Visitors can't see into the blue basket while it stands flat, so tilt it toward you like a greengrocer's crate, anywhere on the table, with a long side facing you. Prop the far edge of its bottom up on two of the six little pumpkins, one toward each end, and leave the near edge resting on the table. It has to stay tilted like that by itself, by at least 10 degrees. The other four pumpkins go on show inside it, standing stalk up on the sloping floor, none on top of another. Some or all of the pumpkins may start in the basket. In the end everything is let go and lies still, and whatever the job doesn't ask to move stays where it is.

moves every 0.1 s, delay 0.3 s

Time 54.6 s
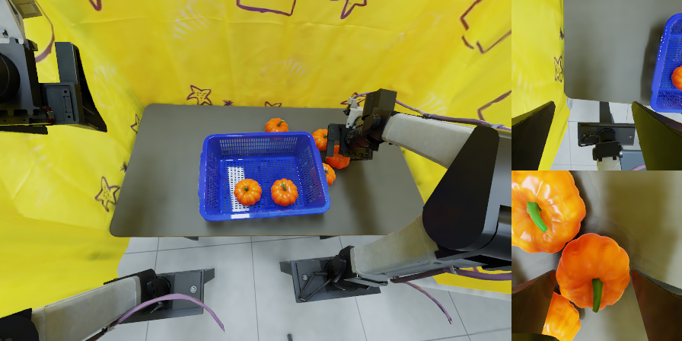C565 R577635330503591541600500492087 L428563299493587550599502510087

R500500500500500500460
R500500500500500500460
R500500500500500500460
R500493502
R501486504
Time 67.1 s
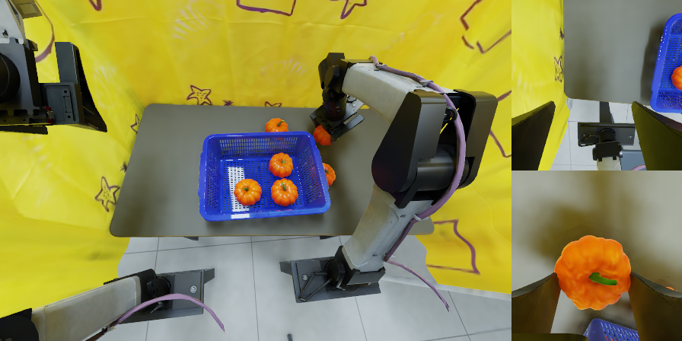C565 R567625347544588520551494414072 L428563299493587550599502510087

R499471506508500501490
R499473506507500501490
R499474506507500501490
R499474506507500501490
R499478505507500501490
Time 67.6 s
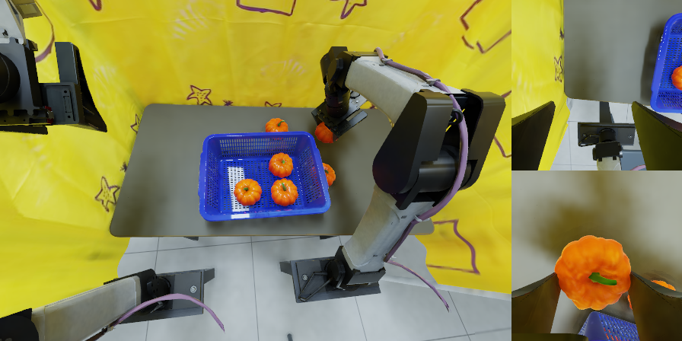C565 R567622346544588519551493414072 L428563299493587550599502510087

R499485503504500500490
R499495501
hold
R500504499
R500504499
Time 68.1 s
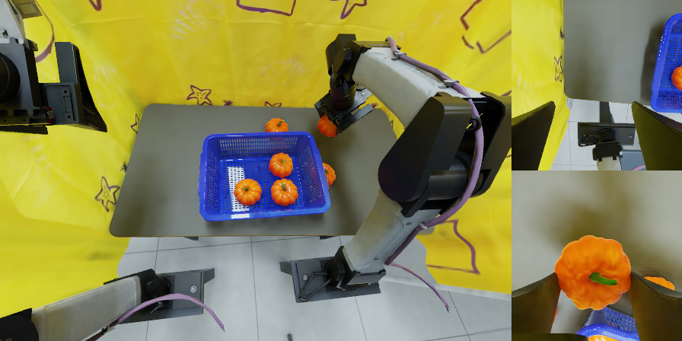C565 R567615348543587525551499414072 L428563299493587550599502510087

R500504499
R500504499
R501504499
R501503499
R501504499
R500503500
R500503500
R501504502500494500490
R502505505500489500490
R501507506498478500490
R502509502496469500490
R501508502496461500490
R500504501496456500490
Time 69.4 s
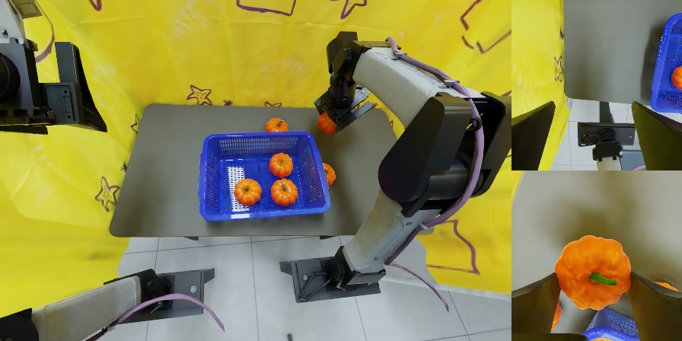C565 R567615351542586530555502416072 L428563299493587550599502510087

R499499504497453500490
R498498507498452500490
R496500508498451500490
R494502507499450500490
R494507509499453500490
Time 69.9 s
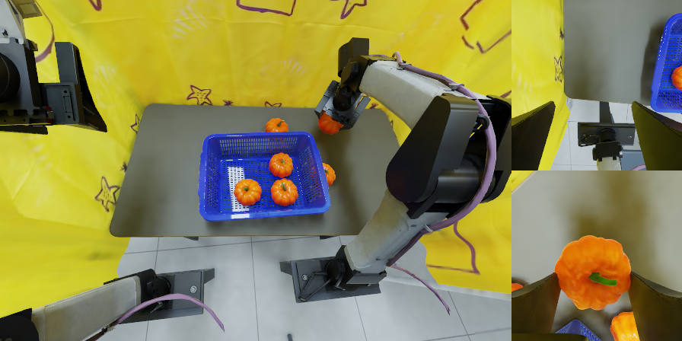C565 R569620355527587542585500447072 L428563299493587550599502510087

R494512511500455501490
R493523509500467501490
R492530509500478502490
R492531503500487502490
R492534496498492502490
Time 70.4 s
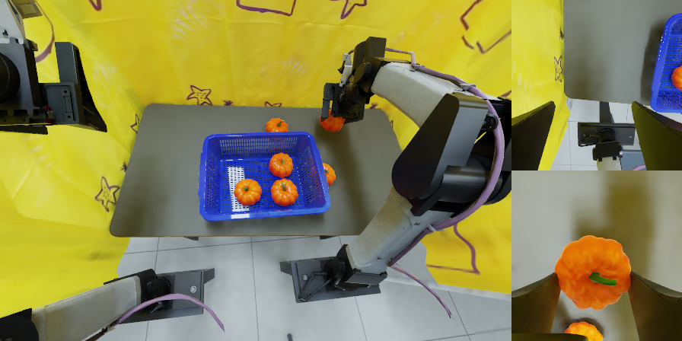C565 R570621358504587549600498495072 L428563299493587550599502510087

R493535493496494502490
R493533493496495503490
R494526497497496503490
R494519499497496503490
R494514499498496502490
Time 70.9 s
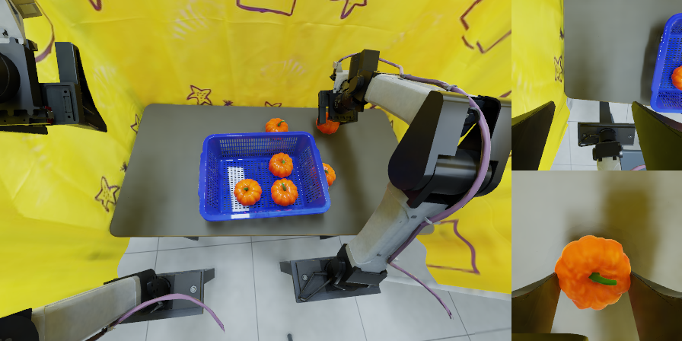C565 R570629361499586551600498506072 L428563299493587550599502510087

R494510499498496502490
R495507500499496502516
R495507500499497502516
R495507500499497502514
R495507500499497502500
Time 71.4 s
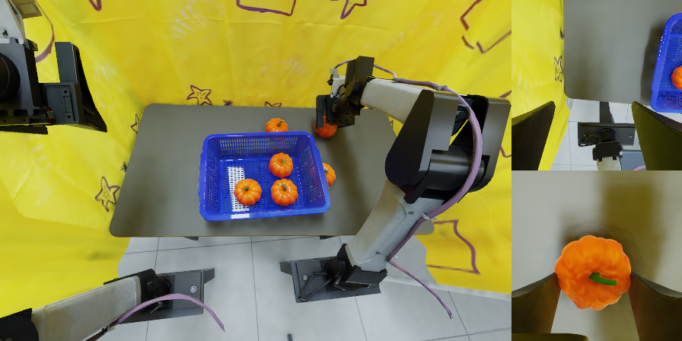C565 R570633361498587549600498506072 L428563299493587550599502510087

R496506500499497502500
R497503500500497502500
R498501501
hold
hold
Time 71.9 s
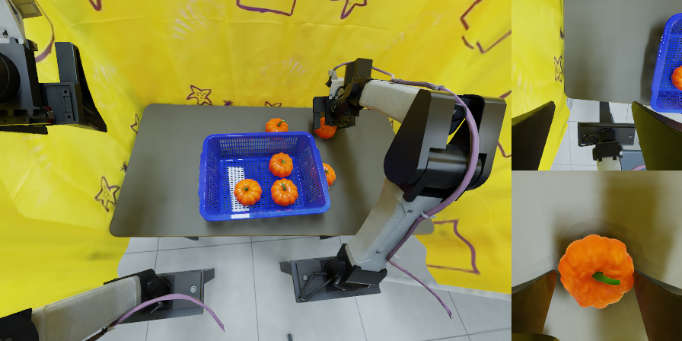C565 R569635361496588548600499508087 L428563299493587550599502510087

hold
hold
R501492503
R501484507
R501474509
R502467511
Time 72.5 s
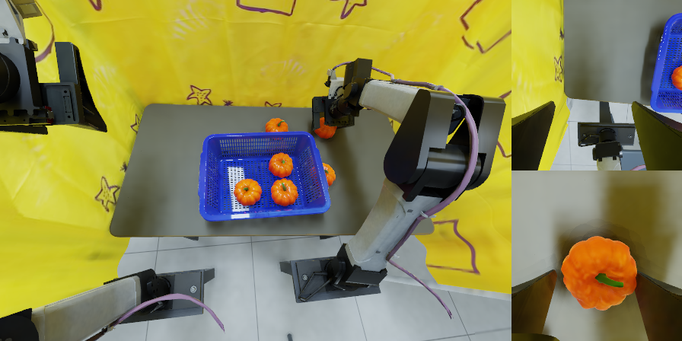C565 R568635361494587549599501510087 L428563299493587550599502510087

R501460508
R501454506
R499450496503496500500
R497447486505491500500
R495456471506479501500
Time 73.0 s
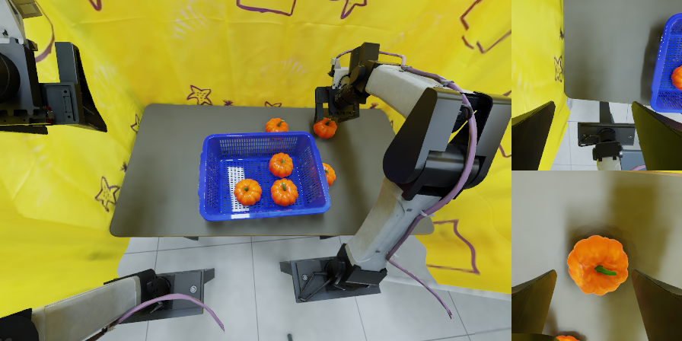C565 R569625362494588546599501510087 L428563299493587550599502510087

R493459465510470503500
R491471457509463504500
R487483454507459504500
R484490454506457504500
R483490456507456504500
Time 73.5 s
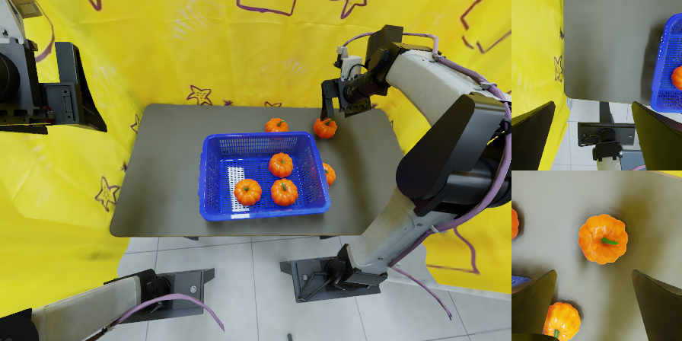C565 R568613354483587546596503529087 L428563299493587550599502510087

R484488458509455505500
R484486459511455505500
R485487461513455506500
R485488462513455506500
R487489466514456506500
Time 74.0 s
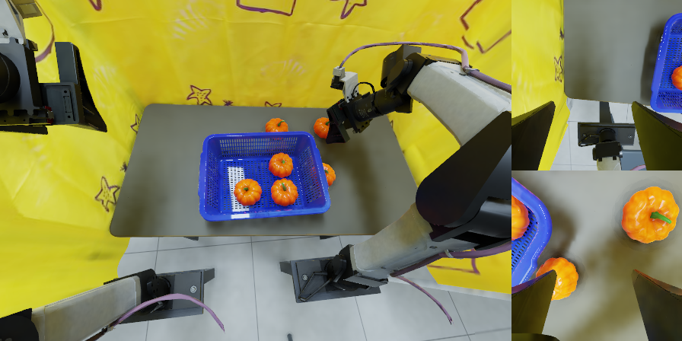C565 R565613335457585530569510571087 L428563299493587550599502510087

R488491470514456506500
R489495472514462505500
R490500473513467504500
R493510479509479503500
R495513486507488502500
